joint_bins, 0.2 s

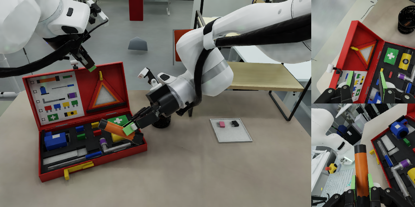R joints 29 17 3 -118 74 106 -94, 360 85 140, -46 81 -36, 81 22 -55, 26. L joints -21 -26 -1 -141 3 148 31, 498 208 278, 52 -18 -84, -72 -63 -30, 44. Camera -83 26 582, 79 -4 -61, -2 -100 3

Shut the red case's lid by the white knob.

137 132 130 138 118 145 129 0 142 134 120 133 134 128 98 138
